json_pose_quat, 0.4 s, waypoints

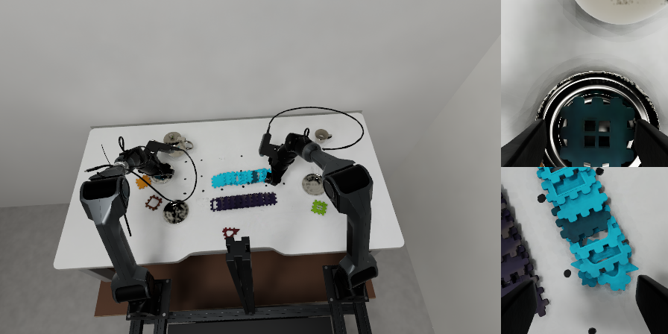R 388 -106 71, 11 38 -92, 95 -32 -2, 72. L 453 317 21, 30 -9 -95, -32 -95 -1, 66. Camera -161 -19 1024, 52 -1 -86, -7 -100 -2
{"right": {"position": [0.388, -0.106, 0.071], "rotation": [0.124, -0.796, -0.572, -0.158], "gripper": 0.072}, "left": {"position": [0.453, 0.317, 0.021], "rotation": [0.020, 0.974, -0.161, 0.156], "gripper": 0.066}}

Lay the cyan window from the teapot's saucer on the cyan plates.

{"right": {"position": [0.382, -0.248, 0.075], "rotation": [0.091, -0.896, -0.380, -0.213]}, "left": {"position": [0.450, 0.315, 0.018], "rotation": [0.025, 0.975, -0.163, 0.147], "gripper": 0.067}}
